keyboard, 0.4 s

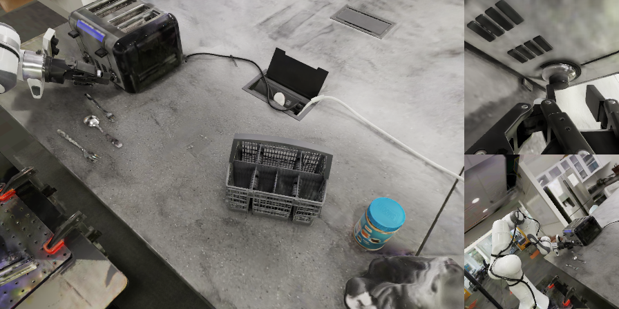R -395 691 824, 90 38 20, 43 -81 -39, 38. Camera 750, 0 80 60, 100 0 0

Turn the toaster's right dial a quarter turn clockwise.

> x1
